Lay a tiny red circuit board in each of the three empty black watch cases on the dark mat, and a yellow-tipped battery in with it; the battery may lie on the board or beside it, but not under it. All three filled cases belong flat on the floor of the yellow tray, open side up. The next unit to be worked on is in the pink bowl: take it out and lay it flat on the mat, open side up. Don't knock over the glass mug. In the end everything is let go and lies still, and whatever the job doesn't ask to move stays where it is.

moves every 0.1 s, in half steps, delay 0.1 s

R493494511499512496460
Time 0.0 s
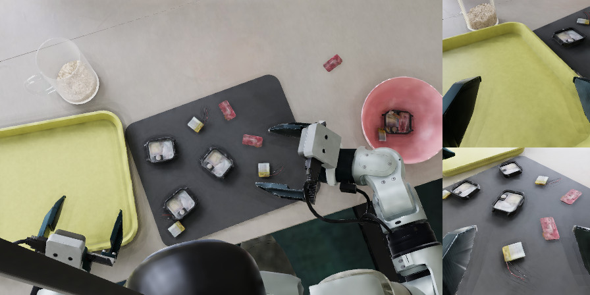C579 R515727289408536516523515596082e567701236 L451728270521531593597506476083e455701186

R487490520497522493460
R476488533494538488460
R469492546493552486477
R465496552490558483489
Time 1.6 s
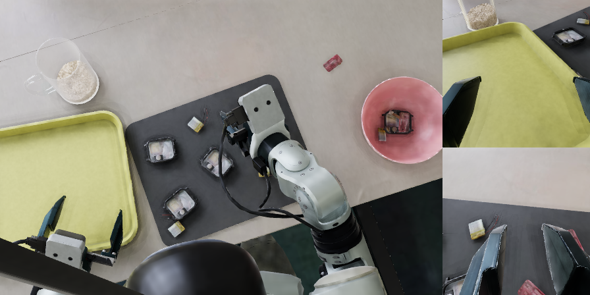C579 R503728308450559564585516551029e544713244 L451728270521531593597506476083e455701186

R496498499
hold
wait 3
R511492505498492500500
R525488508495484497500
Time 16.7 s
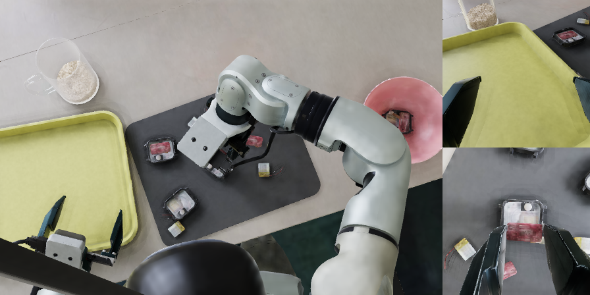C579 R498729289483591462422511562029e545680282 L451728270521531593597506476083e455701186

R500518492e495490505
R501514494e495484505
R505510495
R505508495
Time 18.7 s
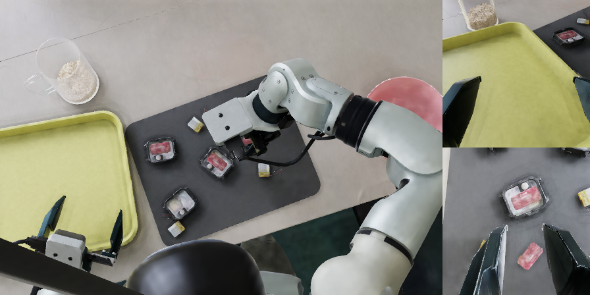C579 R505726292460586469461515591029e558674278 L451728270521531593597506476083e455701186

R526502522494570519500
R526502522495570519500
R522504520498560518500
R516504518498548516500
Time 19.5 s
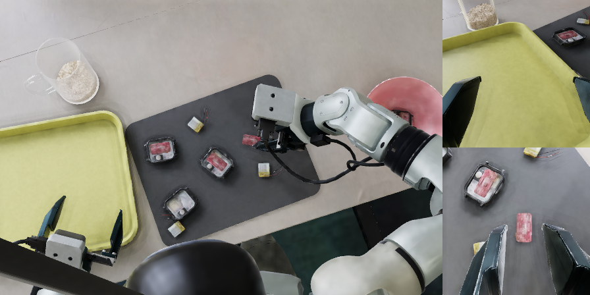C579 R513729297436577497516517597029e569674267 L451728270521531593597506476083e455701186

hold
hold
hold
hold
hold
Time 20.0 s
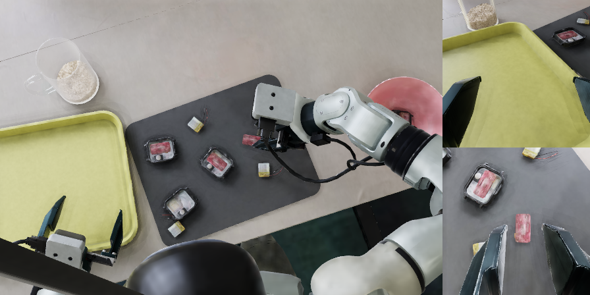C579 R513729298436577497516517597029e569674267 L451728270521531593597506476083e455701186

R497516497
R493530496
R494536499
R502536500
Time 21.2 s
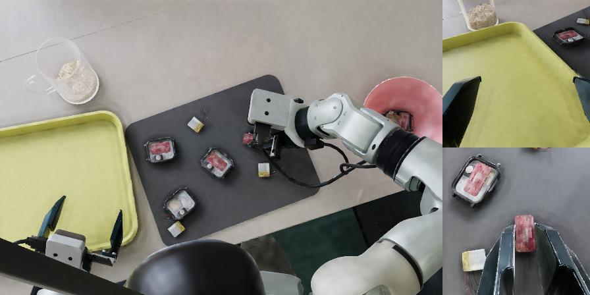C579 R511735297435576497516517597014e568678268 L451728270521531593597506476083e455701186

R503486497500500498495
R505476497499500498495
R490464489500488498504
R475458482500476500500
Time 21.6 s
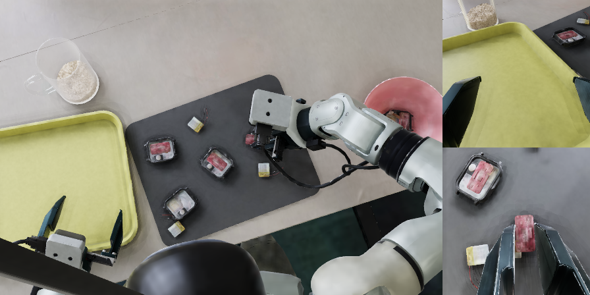C579 R512733297436577497515517597014e568677268 L451728270521531593597506476083e455701186

R455466463500454500500
R446478450500440498500
R440492439500430498500
R444500440501428496500
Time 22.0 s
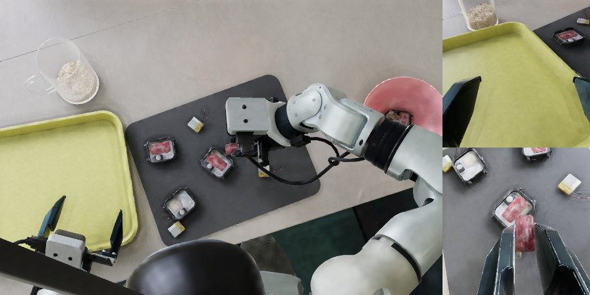C579 R502726290438576479487517598014e564676272 L451728270521531593597506476083e455701186

R444506442501428496500
R445508446503428497500
R455514455503440497500
R465516465503450497500
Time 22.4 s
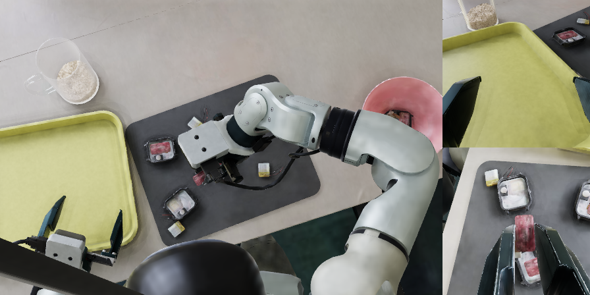C579 R491726280453575454447517583014e553679279 L451728270521531593597506476083e455701186

R484512482503470497500
R495506495502486499500
hold
hold
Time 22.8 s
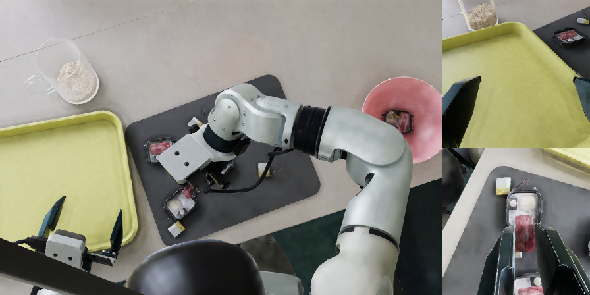C579 R487728276462576447434518573014e546681281 L451728270521531593597506476083e455701186

hold
R485508486502504499500
R469516472502510500500
R469520472500510500500
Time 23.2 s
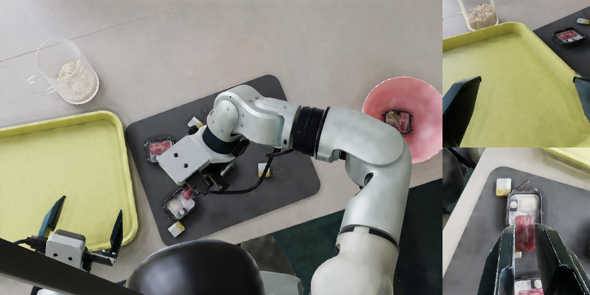C579 R486729275461576448435517574014e546681281 L451728270521531593597506476083e455701186

R480518479498508500500
R490512489
R496508493
R497506493
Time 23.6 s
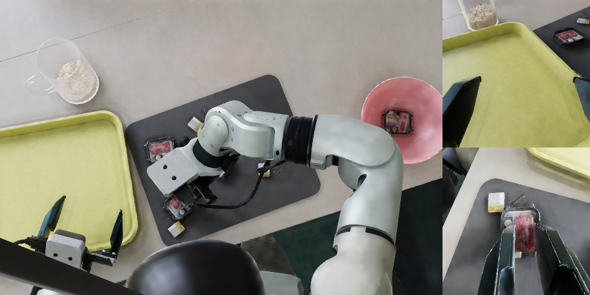C579 R483732272459577450438517577014e544683281 L451728270521531593597506476083e455701186

R499504496
R499502496
hold
R499502498500502500514
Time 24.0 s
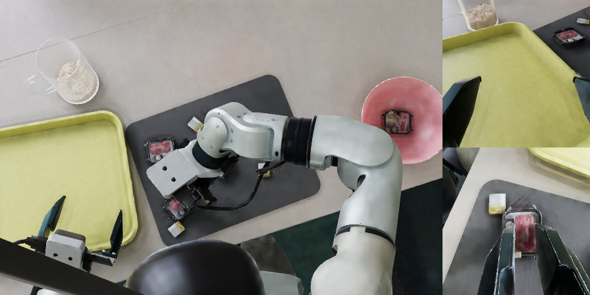C579 R483732272459576450438517577014e544684281 L451728270521531593597506476083e455701186

R500502498500502498510
R501498496500500500506
R500494498
R498484500
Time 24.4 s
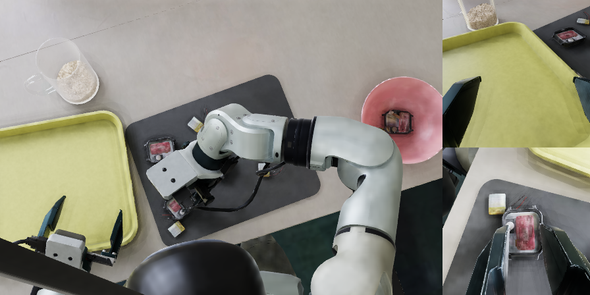C579 R483732272459577451439517577024e544684281 L451728270521531593597506476083e455701186

R500476500
R518466510500512502500
R539460519499524506500
R574468536497546512510
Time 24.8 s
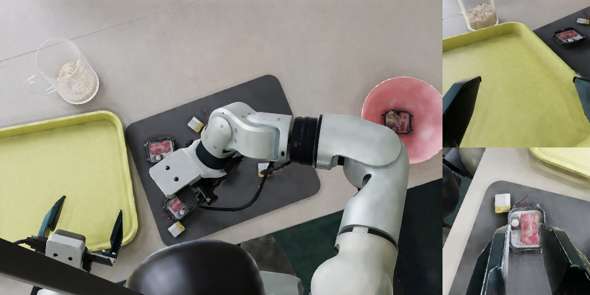C579 R485729273457577452442517579024e548682280 L451728270521531593597506476083e455701186

R597478541496560516510
R609490550500568518507
R605492551503568521500
R586496547505558522500
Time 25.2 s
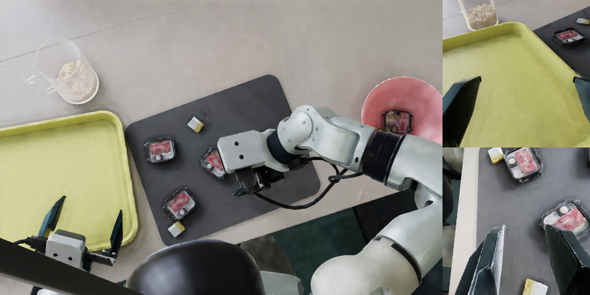C579 R505728279439574470475518595033e567676269 L451728270521531593597506476083e455701186

R572498545508548520500
R537496535507528514500
R517494523506514508500
R502494511503504503500
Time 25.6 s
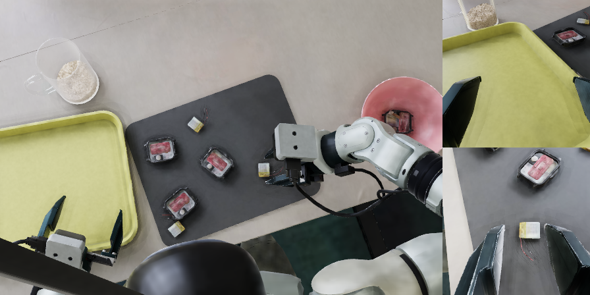C579 R517729284428568487497515599033e574672260 L451728270521531593597506476083e455701186

R503498505
R503500503
R503500505
R503500503
R503500503
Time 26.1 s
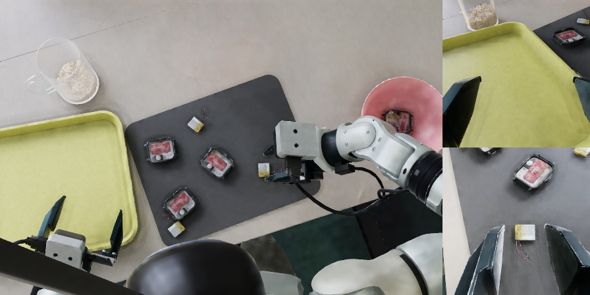C579 R516729285427567489498514599033e574672260 L451728270521531593597506476083e455701186

hold
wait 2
R498516500
R494530499
R495536497
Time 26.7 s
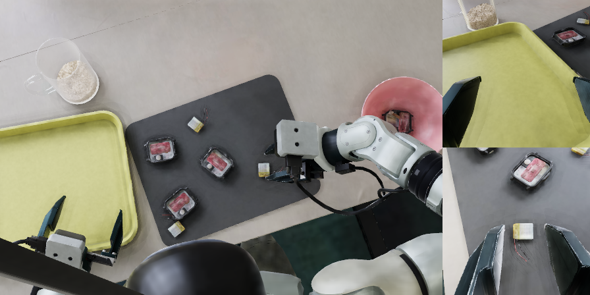C579 R516729286427567490499514599033e574673260 L451728270521531593597506476083e455701186

R499536496
R501524496
R501516496
R501510494
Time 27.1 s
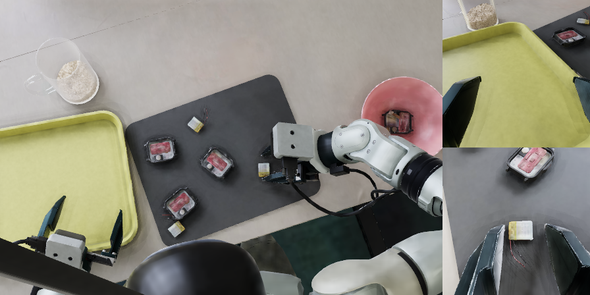C579 R516734286427567490499514599033e573676261 L451728270521531593597506476083e455701186

R499508494
R499506494500498500478
R499504494500498500478
R499500494500496500486
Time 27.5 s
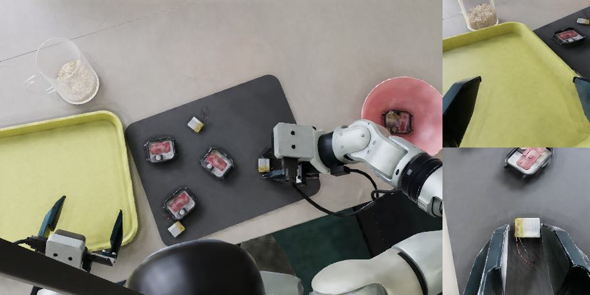C579 R516735286427567490499514599023e573676261 L451728270521531593597506476083e455701186

R499498496500498498492
R499486496500498498492
R499476496500498498492
R488466497500512500490
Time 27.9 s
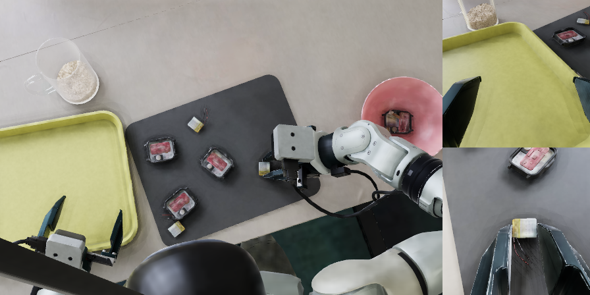C579 R516734285428568490499514599020e573675260 L451728270521531593597506476083e455701186

R476460498500526502490
R460464497499548504490
R448476494497564503490
R443486491497570503490
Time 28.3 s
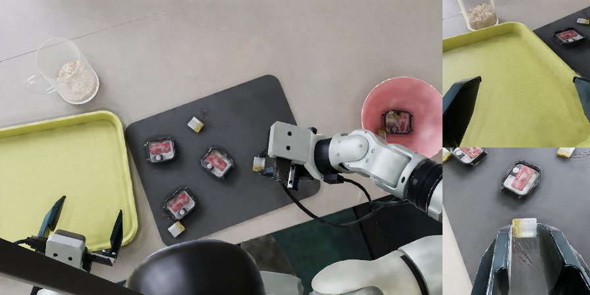C579 R513728286427568506519512597020e575671259 L451728270521531593597506476083e455701186

R445492491498570501490
R455500490498558501490
R465504490496548499490
R483506492499526498490
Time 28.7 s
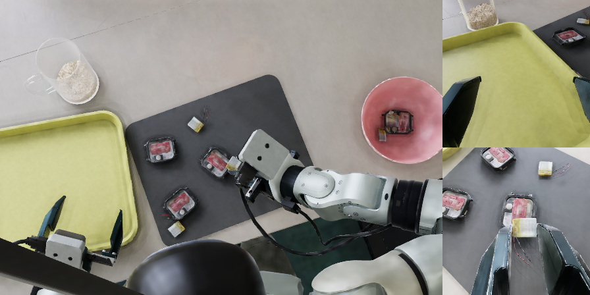C579 R504727286434567534555512582020e574676259 L451728270521531593597506476083e455701186

R492504490496510499490e495522497
R500502492
R495498495
R493494496
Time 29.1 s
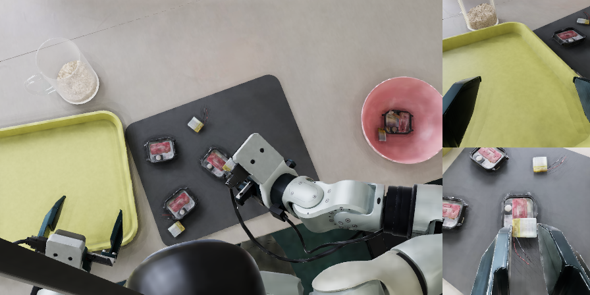C579 R503728286439569539563512577020e573680259 L451728270521531593597506476083e455701186

R493496494
R495498495
R497498495
hold
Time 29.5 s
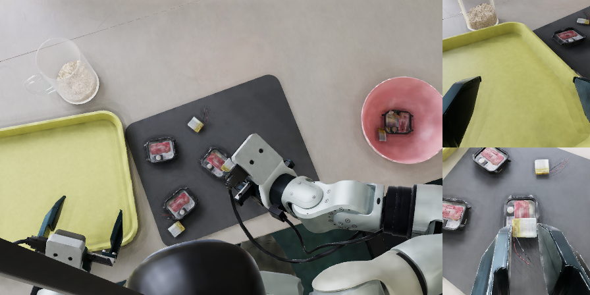C579 R502728285438568539562513577020e573680259 L451728270521531593597506476083e455701186

hold
hold
hold
R488510509
R475518521500504500490
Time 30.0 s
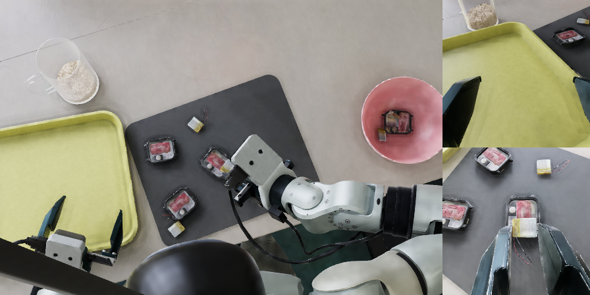C579 R502728285437568538562513577020e572681260 L451728270521531593597506476083e455701186

R477524521
R491528514499504496490
R500520508
R499512506
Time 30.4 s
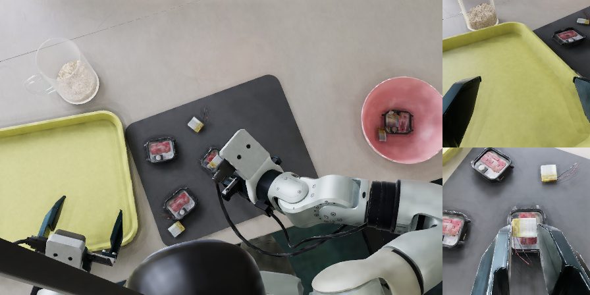C579 R498731287438568539563515576020e569686262 L451728270521531593597506476083e455701186

R501506504
R499504504
R501502502502500499514 L516492512496504501460
R500500502502500499510 L529484525489510502460
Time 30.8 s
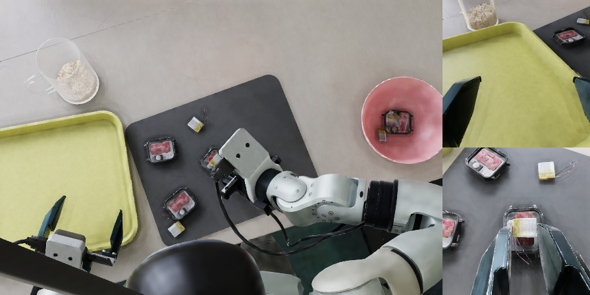C579 R498732288438568540564514576021e569687262 L451728270521531593597506476076e454702187

R500498502502500499507 L557486546481520504465
R498496500 L576494561472524504484
R498486500 L595508569466528506494
R500478498 L603522569459530509500
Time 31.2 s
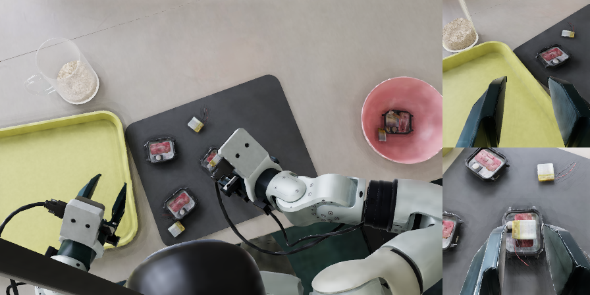C579 R498732288439568540564513576029e569686262 L461723280531539587593506464036e448706199

R518466504500498498500 L609534569456534512500
R533458510502496499500 L613542571453536516500
R567456520503492497540 L597548558456532514500
R589456525503488497540 L577548547461528516500
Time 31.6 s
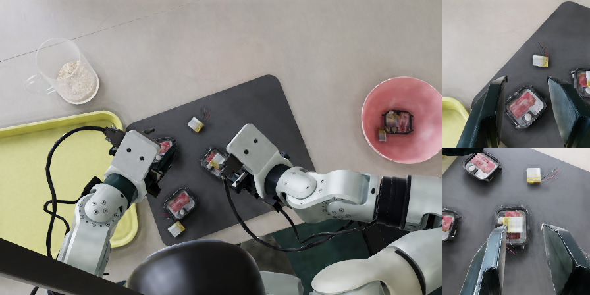C579 R503727289440569540563510577035e572679261 L479724296544556570583504445036e446711229

R608462531505486495540 L540536522475516511500
R605464535509484498522 L519520508488506506500
R608470539511482496510 L504506499
R611472542513482495500 L501498504
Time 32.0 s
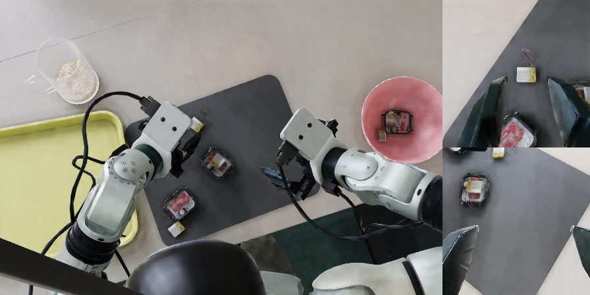C579 R523722293441572535557507582080e576660254 L486730300546568557578500437036e449709242

R601480536512486494500 L501494506
R592488530508490494500 L501494506
R557492519505496497500 L501494504
R534496512 L501496502
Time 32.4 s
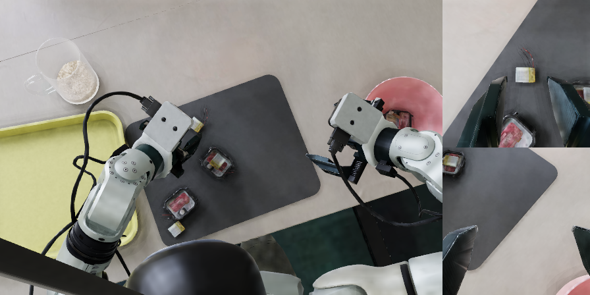C579 R537718298439572533549502587081e575653252 L486730300546568557578500437036e450709242

R515498506
R513500505
R513500505
R513500505
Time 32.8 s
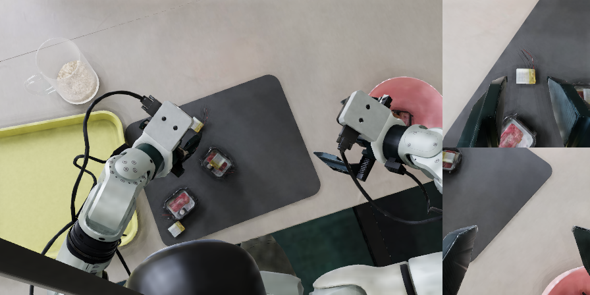C579 R539718298438571533549501587081e575653251 L486729300546568557578500437036e450709242

R509500504
R505500503
hold
hold
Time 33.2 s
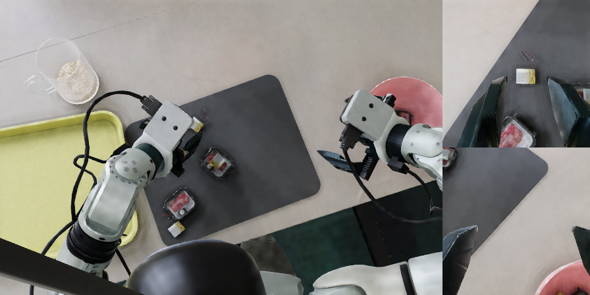C579 R540718299439572534550500587081e575653251 L486729300546568557578500437036e450709242

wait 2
L504516507
L509532512500502500500
L509538512
L504536507
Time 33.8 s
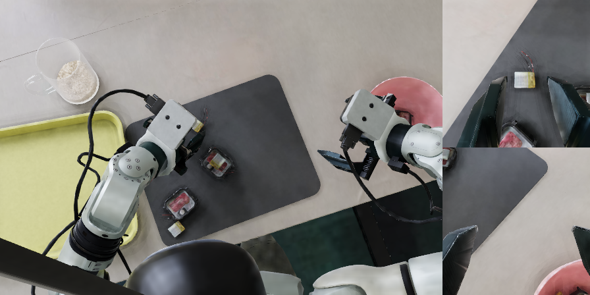C579 R540718299440572534550500587081e575653251 L488732301547567557577500437036e450709242

L501524502
L500516502
L498508501
L498508500
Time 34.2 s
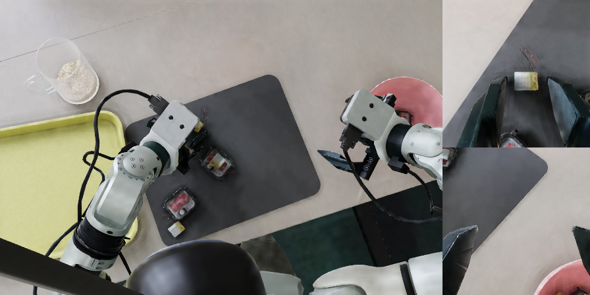C579 R540718299440572534550500587081e575653251 L488735302547567557577500436036e451709241

L497508497498498501476
L497508497498498501476
L494504499498498501486
L492500498498498501492
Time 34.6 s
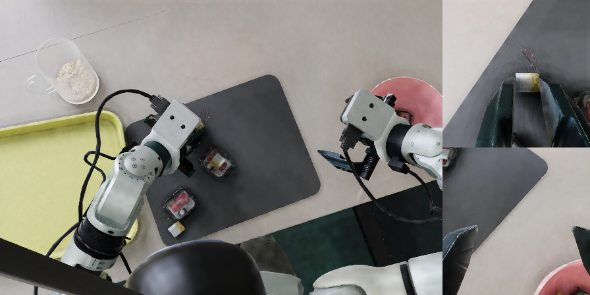C579 R540718299440572534550500587081e575653251 L489735302548567557577500436020e451709241

L494488499498498501492
L496478499498498501492
L485464492500512500490
L475456486500526498490
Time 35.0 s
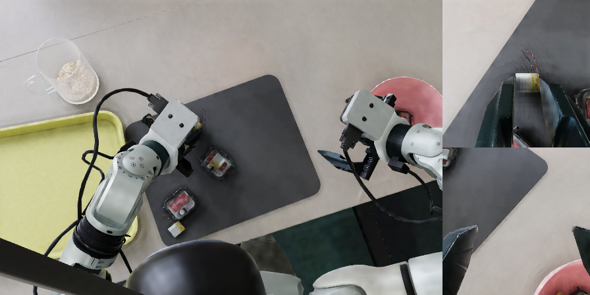C579 R540718299440572534550500587081e575653251 L488733302546568556577501436020e449708242

L453462471500548498490
L445470461499566496490
L437484454499576494490
L441492453500578492490
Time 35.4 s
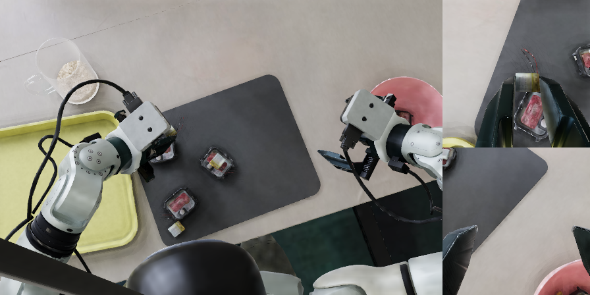C579 R540718299440572534550500587081e575653251 L477728298559570541556501417020e436700242

L449498463502566492490
L453502473503554497490
L470502487502530499490
L481500495502512500490
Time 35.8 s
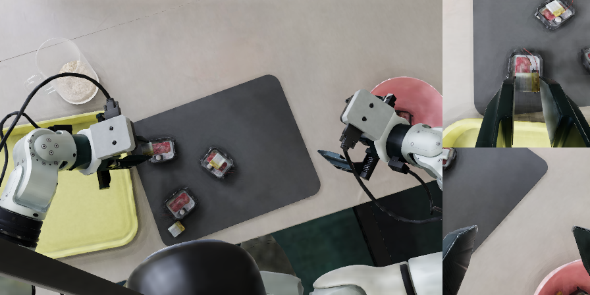C579 R540718299440572534550500587081e575653251 L470729291572567515521498402020e429694240

L491494502
L493494504
L491494504
L490494506
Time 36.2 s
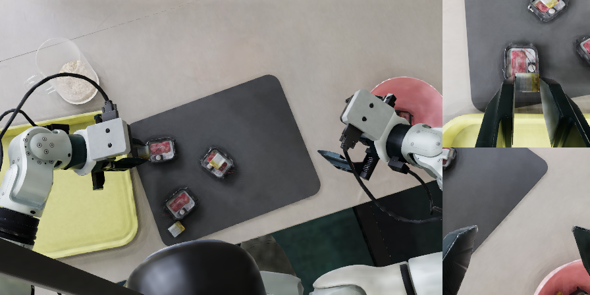C579 R540718299440572534550500587081e575653251 L469730291573568512518498402020e429694241

L494494507
L497494505
L497496503
hold
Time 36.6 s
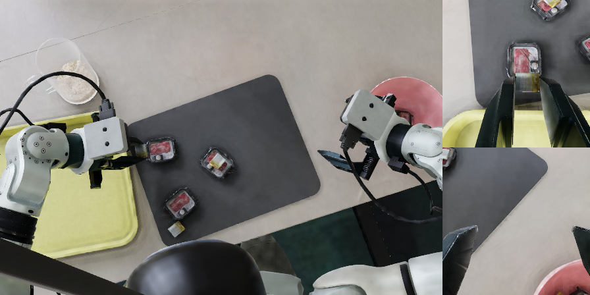C579 R540718299440572534550500587081e575653251 L468729291573568513518499402020e429693241

hold
hold
L521508505500502500490
L543518510
L543524510500504500490
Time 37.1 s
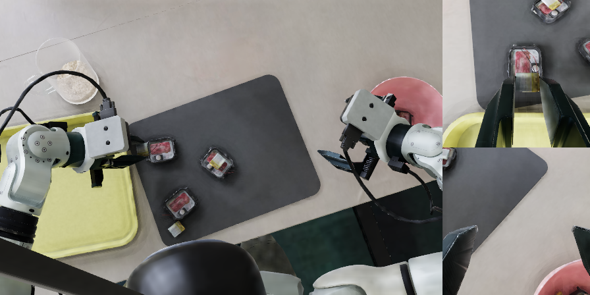C579 R540718299440572534550500587081e575653251 L470729292573567513518499402020e430694241

L528526504
L512520503
L510512500
L506508499
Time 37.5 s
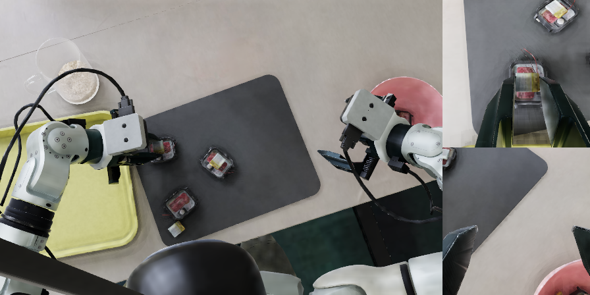C579 R540718299440572534550500587081e575653251 L474732293573567512517499401020e432696243

L504504499
L504504499500502500514
L504502499500502500510
L505500497500502500507
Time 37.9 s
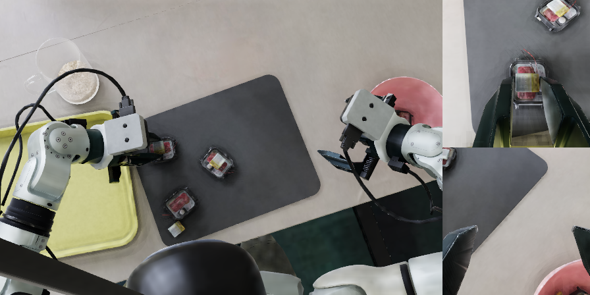C579 R540718299440572534550500587081e575653251 L474733293573567512517499401026e433696244

L505498497
L502488499
L500480498
L511470486502490490500
